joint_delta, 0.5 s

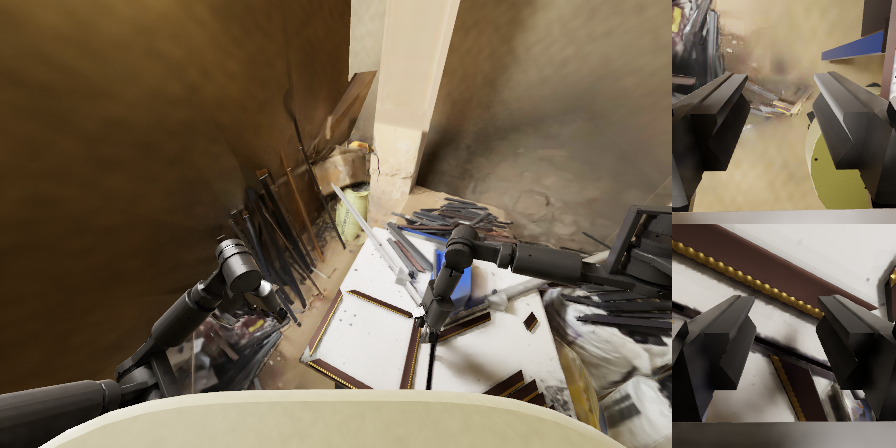R joints -12 66 -6 -78 81 77 -33, 466 -284 146, 0 0 -100, 100 -2 0, 36. L joints -117 -98 138 -102 -12 116 -29, 498 191 186, 16 -7 -99, -43 -90 -1, 37. Torso joints 185. Base. Camera 113 -1 840, 80 -1 -60, -1 -100 1

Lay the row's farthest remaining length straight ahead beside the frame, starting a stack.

R479310500417498466298502 L500500500500500500500501 B500500503
